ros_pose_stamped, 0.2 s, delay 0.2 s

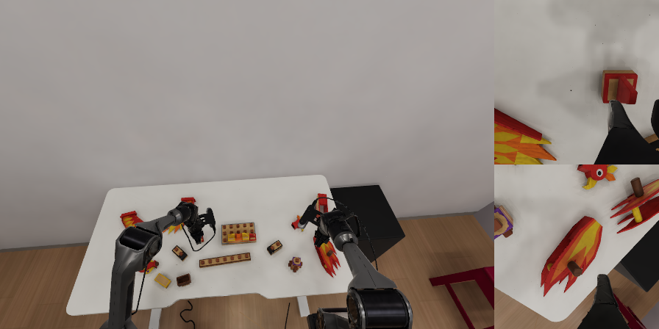R 282 -359 243, 29 -20 -94, 71 -61 35, 47. L 379 140 67, 0 0 -100, -97 -25 0, 26. Camera -61 -56 1073, 63 -4 -77, -8 -100 -1
right_pose: {position: {x: 0.2818, y: -0.3594, z: 0.2431}, orientation: {x: 0.894, y: 0.412, z: 0.091, w: 0.153}}
right_gripper: {position: 0.0473}
left_pose: {position: {x: 0.3788, y: 0.1397, z: 0.0669}, orientation: {x: -0.792, y: 0.611, z: 0.000, w: 0.002}}
left_gripper: {position: 0.0264}

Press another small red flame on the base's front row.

right_pose: {position: {x: 0.2818, y: -0.3593, z: 0.2431}, orientation: {x: 0.894, y: 0.412, z: 0.091, w: 0.153}}
right_gripper: {position: 0.0478}
left_pose: {position: {x: 0.3789, y: 0.1397, z: 0.0444}, orientation: {x: -0.791, y: 0.612, z: 0.001, w: 0.003}}
left_gripper: {position: 0.0260}
